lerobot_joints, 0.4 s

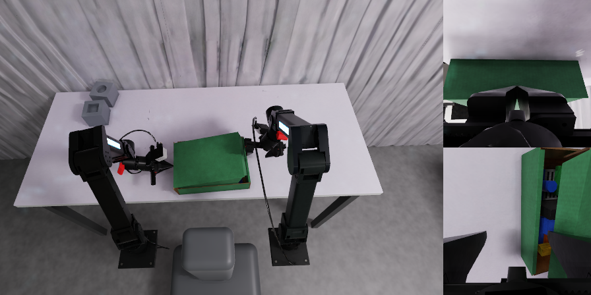R joints 2 113 69 -47 -19 -1, 333 -177 89, -2 33 -94, -6 94 33, 84. L joints 13 121 52 -30 57 100, 306 173 54, 13 -85 -51, 99 15 1, 0. Camera -159 -43 1004, 50 1 -87, -1 -100 -2
{"right_j1.pos": 1.9, "right_j2.pos": 113.0, "right_j3.pos": 69.1, "right_j4.pos": -47.2, "right_j5.pos": -19.3, "right_j6.pos": -1.0, "right_grip.pos": 100, "left_j1.pos": 13.2, "left_j2.pos": 121.1, "left_j3.pos": 52.4, "left_j4.pos": -29.8, "left_j5.pos": 57.2, "left_j6.pos": 100.2, "left_grip.pos": 0}

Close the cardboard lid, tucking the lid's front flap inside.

{"right_j1.pos": 2.1, "right_j2.pos": 112.5, "right_j3.pos": 69.3, "right_j4.pos": -47.5, "right_j5.pos": -19.2, "right_j6.pos": -0.6, "right_grip.pos": 100, "left_j1.pos": 13.3, "left_j2.pos": 121.1, "left_j3.pos": 52.4, "left_j4.pos": -30.1, "left_j5.pos": 57.5, "left_j6.pos": 100.2, "left_grip.pos": 0}
